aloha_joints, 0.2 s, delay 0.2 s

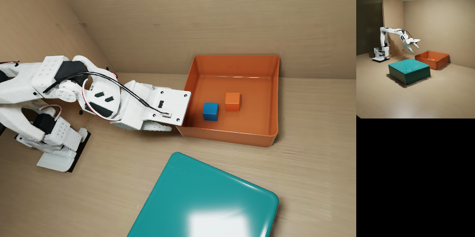R joints -11 -3 11 47 70, 271 58 112, 58 8 -81, -14 -97 -20, 54. Camera 403 -98 396, -33 46 -82, 94 25 -24
[-0.189, -0.056, 0.193, 0.820, 1.220, 0.47]

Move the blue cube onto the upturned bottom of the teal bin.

[-0.335, 0.508, -0.549, 1.065, 1.194, 0.46]
